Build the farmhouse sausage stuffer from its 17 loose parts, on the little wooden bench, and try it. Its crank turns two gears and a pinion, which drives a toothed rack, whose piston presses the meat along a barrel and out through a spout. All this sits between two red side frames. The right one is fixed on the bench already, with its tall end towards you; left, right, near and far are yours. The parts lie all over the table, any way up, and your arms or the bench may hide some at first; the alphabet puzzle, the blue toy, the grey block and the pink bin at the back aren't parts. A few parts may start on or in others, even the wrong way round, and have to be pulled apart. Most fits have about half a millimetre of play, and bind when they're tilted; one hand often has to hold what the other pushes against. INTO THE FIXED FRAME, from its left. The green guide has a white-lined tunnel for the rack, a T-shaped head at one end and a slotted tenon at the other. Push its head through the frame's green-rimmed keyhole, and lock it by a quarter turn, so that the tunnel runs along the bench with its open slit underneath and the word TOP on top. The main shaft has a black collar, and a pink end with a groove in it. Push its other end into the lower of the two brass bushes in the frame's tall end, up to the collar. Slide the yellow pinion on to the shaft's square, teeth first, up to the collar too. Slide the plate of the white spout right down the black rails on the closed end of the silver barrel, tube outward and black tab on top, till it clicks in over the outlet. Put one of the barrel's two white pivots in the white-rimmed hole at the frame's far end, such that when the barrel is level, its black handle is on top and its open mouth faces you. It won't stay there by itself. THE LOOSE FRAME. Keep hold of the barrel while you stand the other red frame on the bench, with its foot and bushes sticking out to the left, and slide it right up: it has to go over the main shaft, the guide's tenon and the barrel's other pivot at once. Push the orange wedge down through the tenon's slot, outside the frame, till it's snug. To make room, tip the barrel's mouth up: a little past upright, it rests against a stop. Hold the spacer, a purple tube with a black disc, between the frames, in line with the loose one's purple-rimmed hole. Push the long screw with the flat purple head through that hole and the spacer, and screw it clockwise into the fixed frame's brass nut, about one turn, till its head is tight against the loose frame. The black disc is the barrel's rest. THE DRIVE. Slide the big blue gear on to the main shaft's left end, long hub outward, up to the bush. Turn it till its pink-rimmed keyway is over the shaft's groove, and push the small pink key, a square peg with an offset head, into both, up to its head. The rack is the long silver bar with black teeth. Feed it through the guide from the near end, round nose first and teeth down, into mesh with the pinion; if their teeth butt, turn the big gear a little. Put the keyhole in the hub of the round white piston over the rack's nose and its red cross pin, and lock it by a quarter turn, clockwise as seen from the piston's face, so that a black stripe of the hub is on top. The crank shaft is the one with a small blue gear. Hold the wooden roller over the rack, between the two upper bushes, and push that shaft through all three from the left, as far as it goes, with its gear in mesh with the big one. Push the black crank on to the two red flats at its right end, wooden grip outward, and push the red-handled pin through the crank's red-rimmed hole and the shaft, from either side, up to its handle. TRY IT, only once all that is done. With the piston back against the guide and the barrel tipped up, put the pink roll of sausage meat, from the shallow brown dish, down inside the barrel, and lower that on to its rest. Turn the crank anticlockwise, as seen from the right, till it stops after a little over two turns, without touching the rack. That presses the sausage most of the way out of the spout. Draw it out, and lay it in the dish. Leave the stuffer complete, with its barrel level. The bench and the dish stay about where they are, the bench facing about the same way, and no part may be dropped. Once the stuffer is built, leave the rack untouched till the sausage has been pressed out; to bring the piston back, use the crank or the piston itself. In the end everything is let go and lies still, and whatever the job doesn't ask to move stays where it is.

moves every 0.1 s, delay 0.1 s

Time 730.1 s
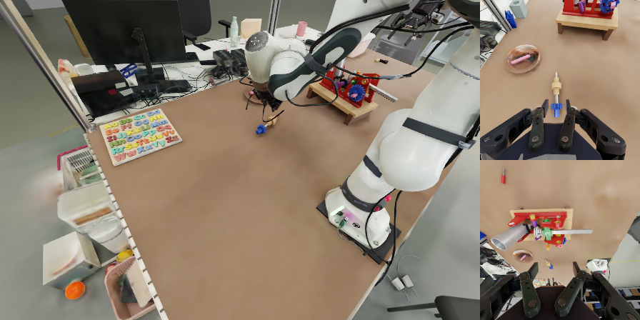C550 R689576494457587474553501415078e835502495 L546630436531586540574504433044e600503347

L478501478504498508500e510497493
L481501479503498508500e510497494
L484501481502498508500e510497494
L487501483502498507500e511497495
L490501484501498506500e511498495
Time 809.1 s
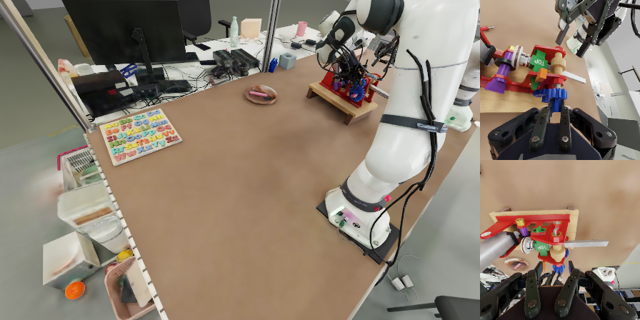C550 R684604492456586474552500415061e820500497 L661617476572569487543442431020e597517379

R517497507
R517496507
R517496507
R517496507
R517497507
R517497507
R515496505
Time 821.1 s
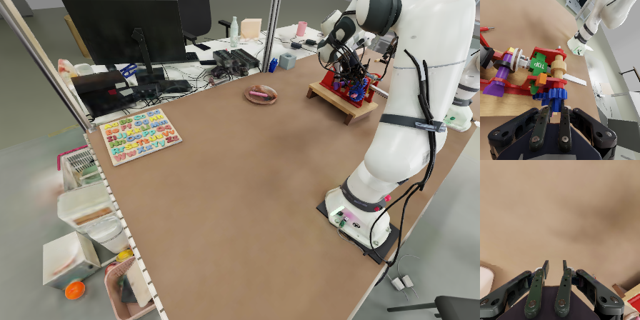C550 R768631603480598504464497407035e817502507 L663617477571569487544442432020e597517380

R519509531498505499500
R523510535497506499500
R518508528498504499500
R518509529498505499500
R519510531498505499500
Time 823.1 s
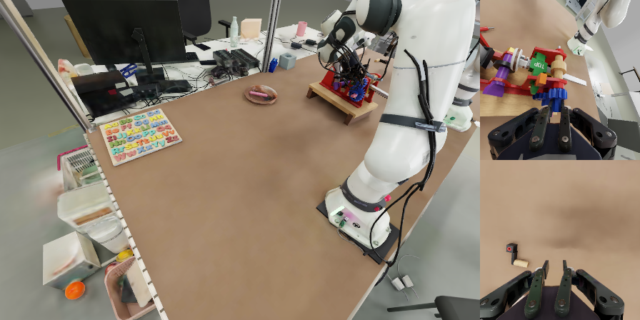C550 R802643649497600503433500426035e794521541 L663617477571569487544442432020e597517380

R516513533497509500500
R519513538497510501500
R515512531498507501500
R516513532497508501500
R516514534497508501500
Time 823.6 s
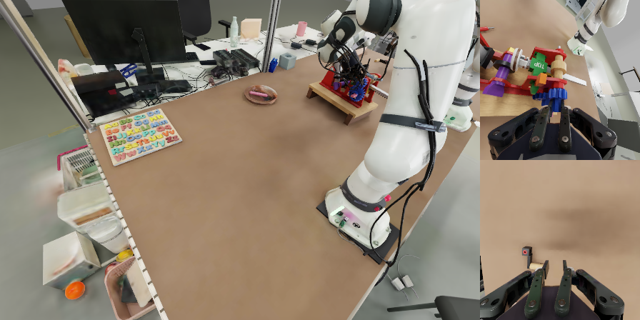C550 R811645660501600501426502432035e793530550 L663617477571569487544442432020e597517380

R516514537497509501500
R513513532498508502500
R511513530498507503500
R508512526498506503500
R506511524498506504500
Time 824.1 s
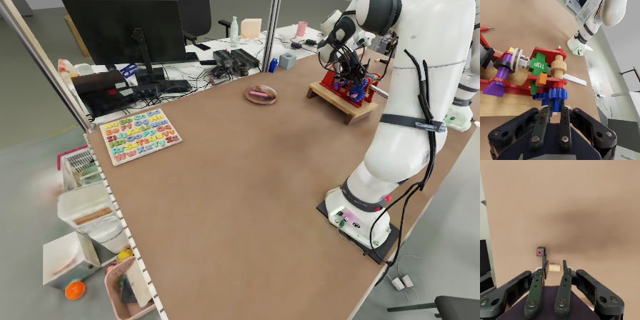C550 R819648670505600499421504439035e795540559 L663617477571569487544442432020e597517380

R504509521498505504500
R502509518499504504500
R501508515499504504500
R500507512499503505500
R499507511499503505500
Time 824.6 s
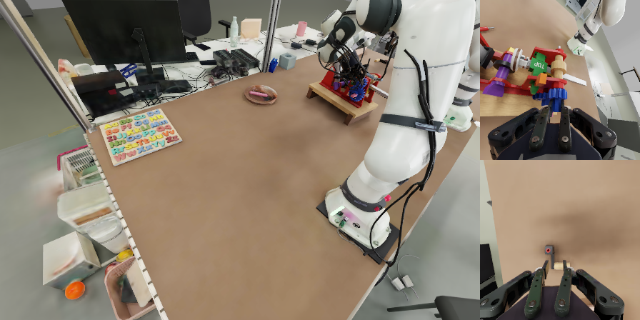C550 R823650676508600498418505443035e797548564 L663617477571569487544442432020e597517380

R500506510499503505500
R500506510499503505500
R498506507499503506500
R497505505499502506500
R495505503499502506500
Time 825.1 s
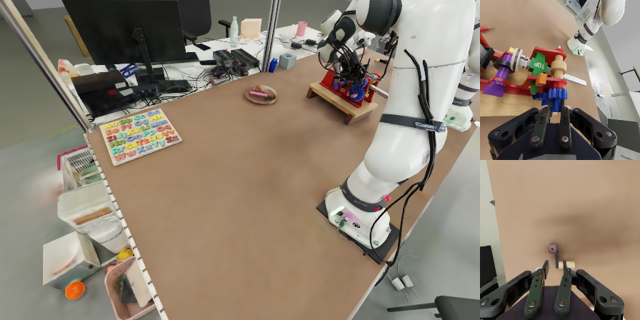C550 R825651679509600497417505445035e799552566 L663617477571569487544442432020e597517380

R494504502499502506500
R494504501500502506500
R494504501500501506500
R494504500500501506500
R494503500500501506500
R494503500500501506500
R494503500500501506500
R494503500500501506500
R494503500500501506500
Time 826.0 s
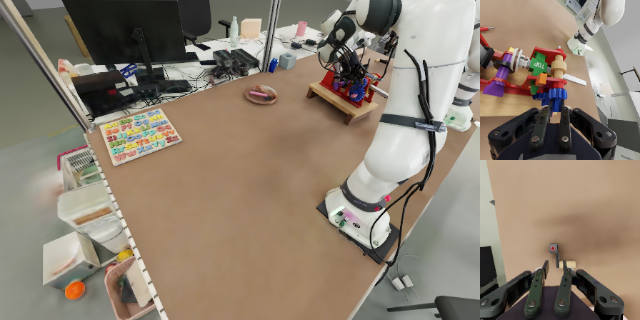C550 R825651680508600497417505445035e800553567 L663617477571569487544442432020e597517380

R496503500500501505500
R498501500500500504500
hold
R498499500
R498499499
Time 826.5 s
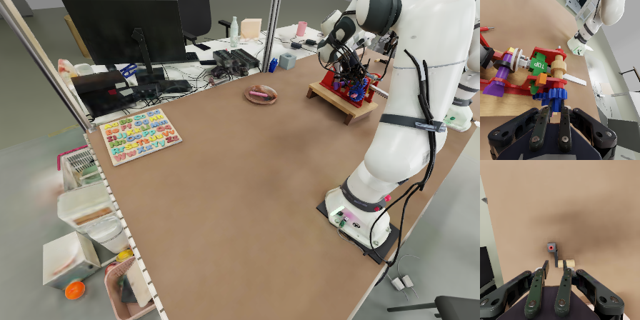C550 R824652680505600497415502447035e801553568 L663617477571569487544442432020e597517380

R498499499
R498499499
R499499499
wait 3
R501511498
R503521498501498501500
R505527498502498500500
R506526500502498499500
R505524501502498498500
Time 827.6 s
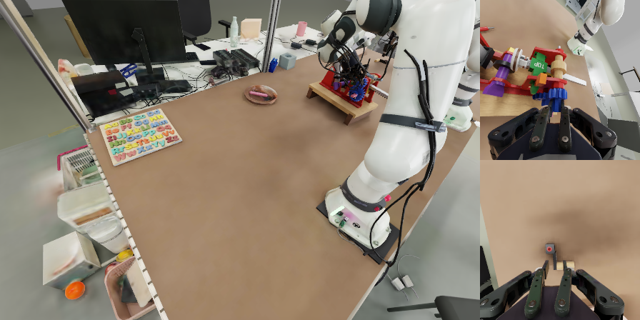C550 R824656679503600496416500446035e802554568 L663617477571569487544442432020e597517380

R504521502502499499500
R504518503503499499500
R504516503503499499500
R504515503503499499500
R504512502
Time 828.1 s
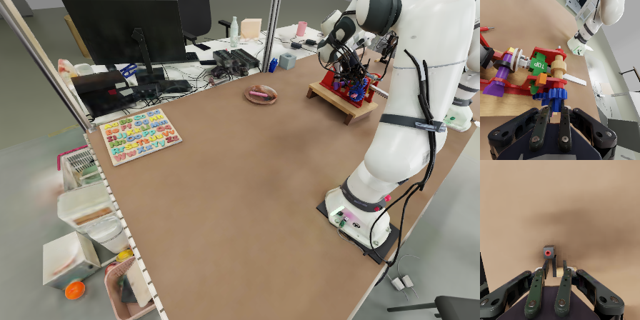C550 R824663679503600497416501445035e801557569 L663617477571569487544442432020e597517380

R504512502
R504512502
R503512502
R503510503
R503507503
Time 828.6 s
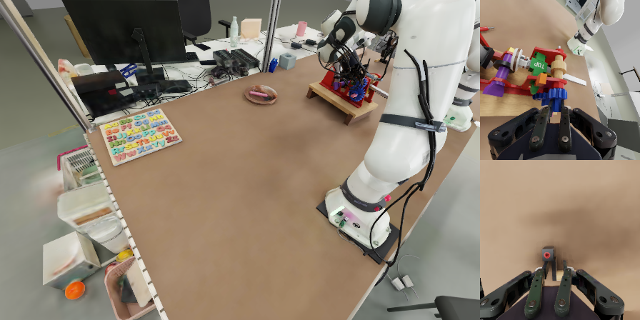C550 R824666679503600497416501445035e801558569 L663617477571569487544442432020e597517380

R503505503
R503504503
R503504503502499499465
R503504503502499499465
R503504503502499499468
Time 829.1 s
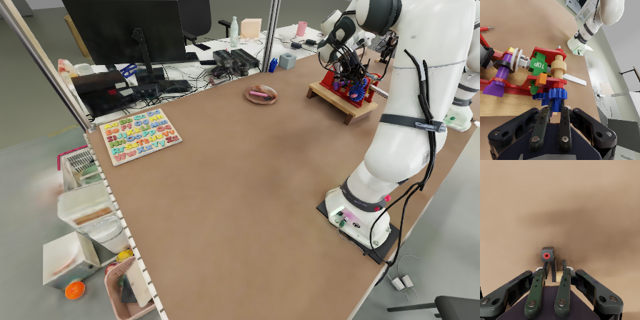C550 R824666679503600497416501445028e801558570 L663617477571569487544442432020e597517380

R503504503502499499478
R503504503502499499487
R503504502502499499491
R503504501501500499491
R502504500501500499491
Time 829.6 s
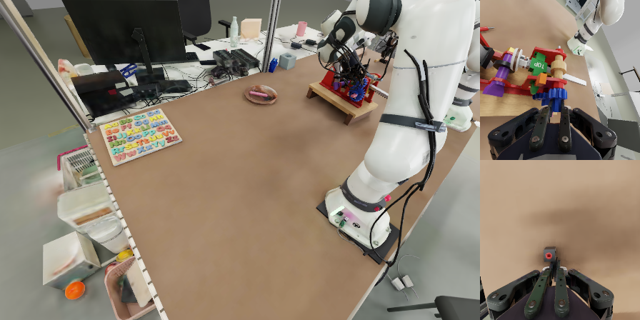C550 R825666680503600498417502445009e801558570 L663617477571569487544442432020e597517380

R502504500
R502504499
R501504499
R501504499
R501504499
R501504499
R501504499
R501504499
R501504498
R501504498
R501504498
R501504498
R501504498
R501504498
R501504498
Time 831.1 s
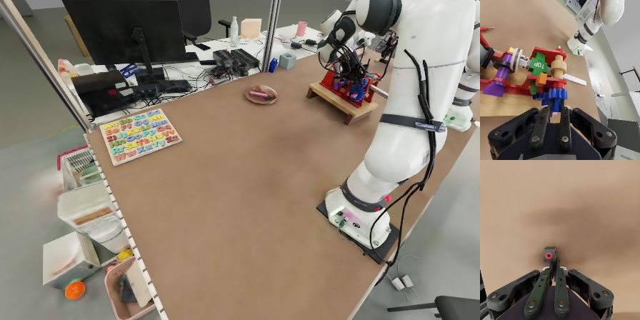C550 R825666680503600499417502445009e801558569 L663617477571569487544442432020e597517380

R501504498
R501504498
R501504498
R501504498
R501494498
R501485498
R495468488499497498491
R490452479498493498491
R483452465496490496491
R478458453494487496491
R475469445493486495491
R482478452494489496491
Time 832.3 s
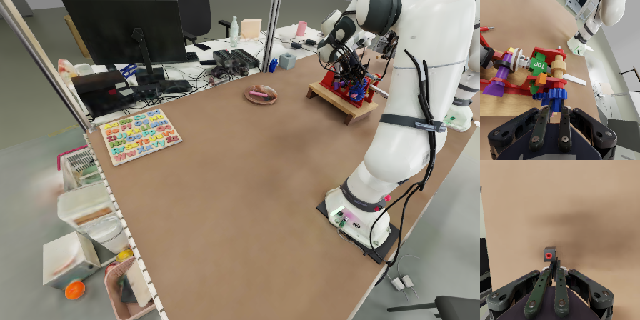C550 R820657675507600498423504436009e797550565 L663617477571569487544442432020e597517380

R485481453495489496491
R487482452495488496491
R485480449495486495491
R488480458496489496491
R486479458497488496491
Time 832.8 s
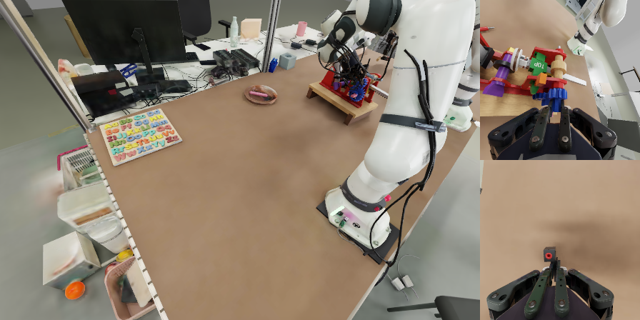C550 R811655661513599493435503424009e790539556 L663617477571569487544442432020e597517380

R486479456497486496491
R484479452497484495491
R489480461498489496491
R487480460498488497491
R488479459498486496491
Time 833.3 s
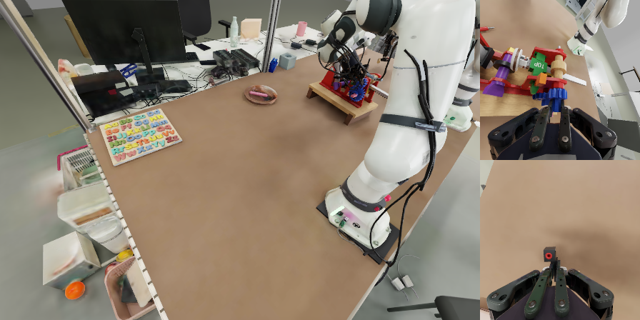C550 R803652649519598493448504414009e785531547 L663617477571569487544442432020e597517380

R487479456498484496491
R484478453499483495491
R482478451499482495491
R483479453499483496491
R483479453499483496491
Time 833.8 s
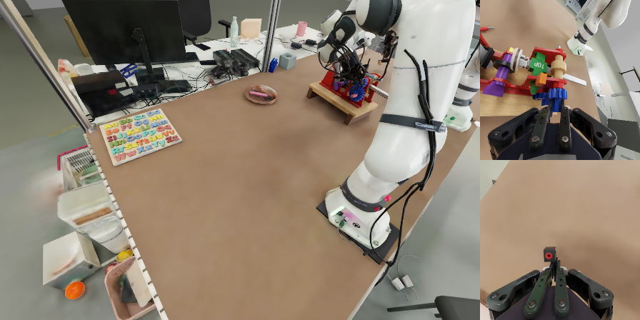C550 R795650635527596495468504405009e784522536 L663617477571569487544442432020e597517380

R484479454499483496491
R486480458500485497491
R485480457501485497491
R485480456501485497491
R486481459501486497491
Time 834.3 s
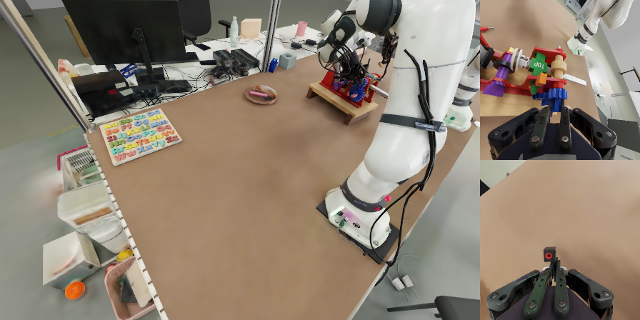C550 R787647620534594501493503400009e787514525 L663617477571569487544442432020e597517380

R485482459501486497491
R485482459502485497491
R487482464502487498491
R486482462503486498491
R485482462503485498491
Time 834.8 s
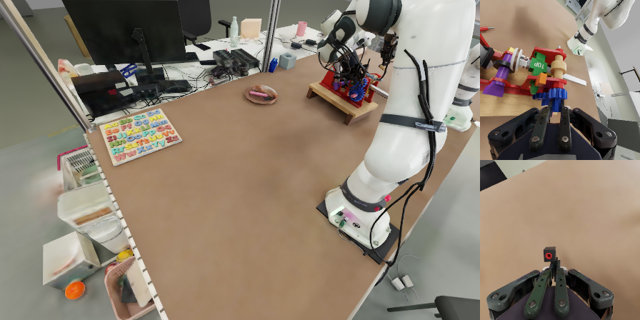C550 R779644607538592508514503401009e794508517 L663617477571569487544442432020e597517380

R487483465503486498491
R486482463503486498491
R486481463503485497491
R490482468503487497491
R490481466504486496491
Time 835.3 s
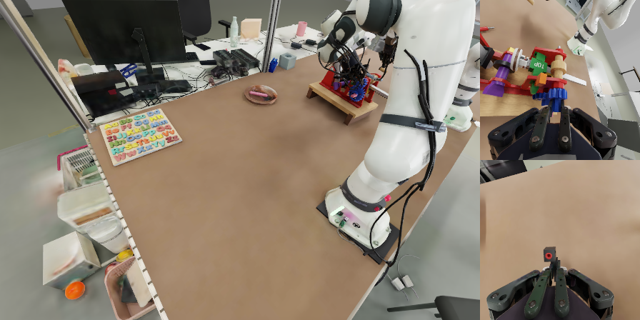C550 R769642592537591520540504408009e804504511 L663617477571569487544442432020e597517380

R490480466505485496491
R493480471505488496491
R492480470505487496491
R491479470506485496491
R494480476506488497491
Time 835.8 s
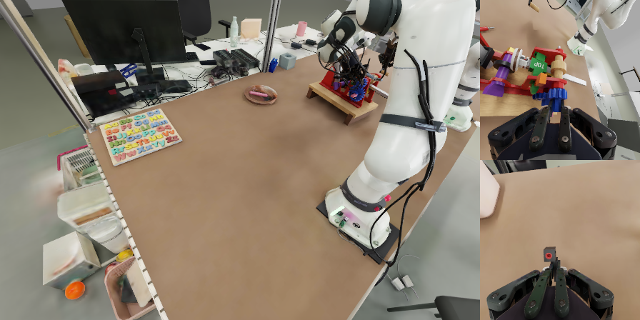C550 R761640579535589530560504420009e812502507 L663617477571569487544442432020e597517380

R492480474507487497491
R491480473507485497491
R494481479507488497491
R492480477508486497491
R490479476509485497491
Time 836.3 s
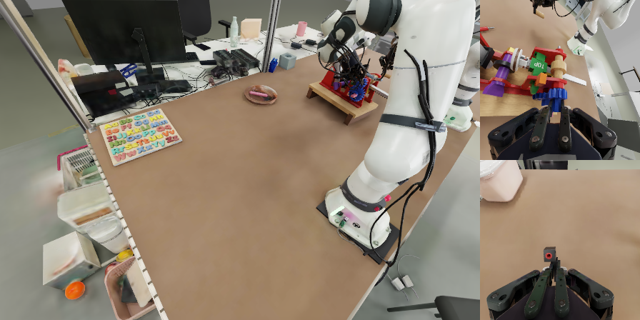C550 R754638566530586541577504436009e817501504 L663617477571569487544442432020e597517380

R492480482508488498491
R490480480509487498491
R488479479509485498491
R491481484509487499491
R489480481509486499491
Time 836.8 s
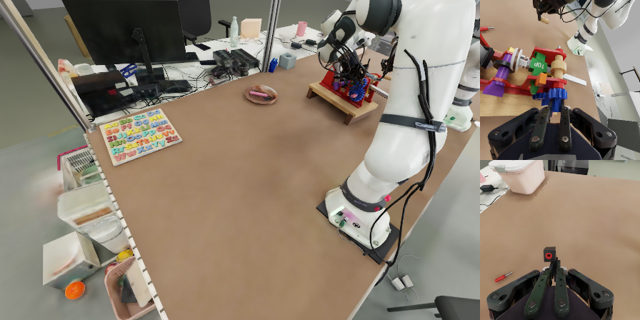C550 R747636554522583551589504455009e821501502 L663617477571569487544442432020e597517380

R487479480510484499491
R490480485509488499491
R487479483510486499491
R484478481510484500491
R487479487509487500491
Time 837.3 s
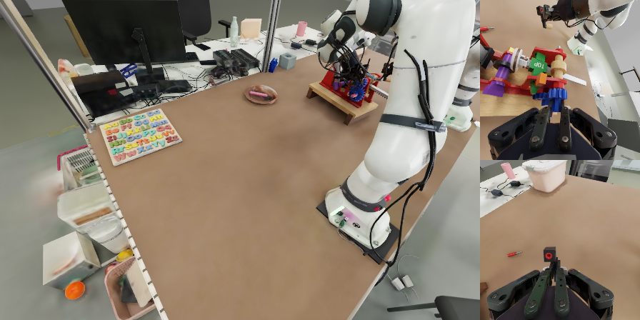C550 R740634542511580559597504476009e822501500 L663617477571569487544442432020e597517380

R485479484510485500491
R483478482511483500491
R486479487510486501491
R484478484510485501491
R481477482511483501491
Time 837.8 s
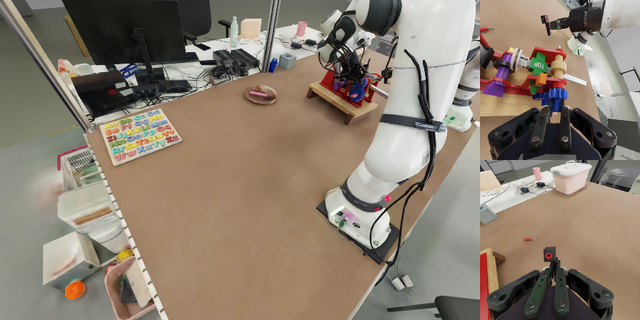C550 R734632531498576565600504499009e823501499 L663617477571569487544442432020e597517380

R484478488510486501491
R482477485510485502491
R479477482511482502491
R482478488510486502491
R480478484510484502491
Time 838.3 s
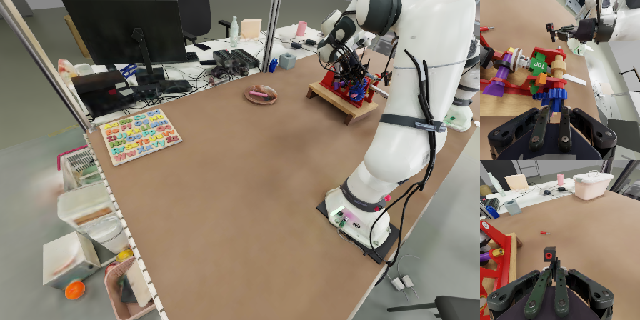C550 R727630520483571568598503522009e823501497 L663617477571569487544442432020e597517380

R476478481511482502491
R479479487510486503491
R478481485509487503491
R477482486508488503491
R475483486508488503491
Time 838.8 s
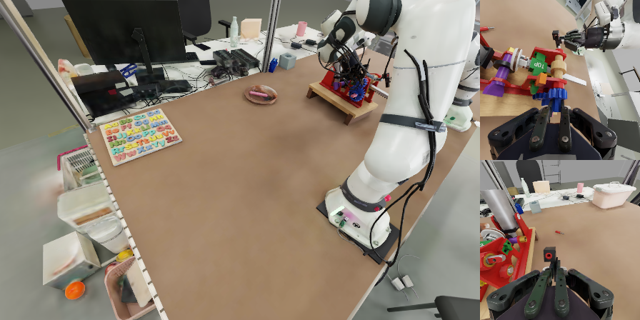C550 R721627510468566568591501542009e823501496 L663617477571569487544442432020e597517380

R478485491507492502491
R477486493505495502491
R476486496505497502491
R475486497504497503491
R476487498504498503491
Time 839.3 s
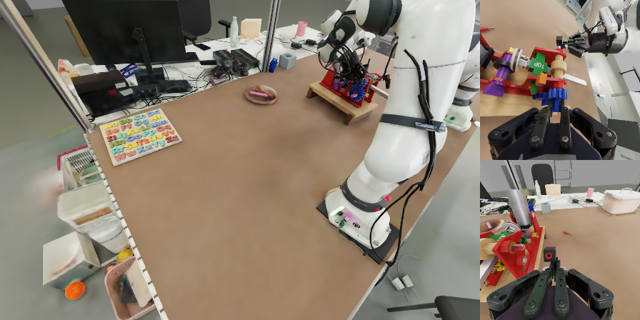C550 R717626504461563567586499551009e821500495 L663617477571569487544442432020e597517380

R479487500504499503491
R480488501504499503491
R480487501504500503491
R479487501504500503491
R478487501503500503491
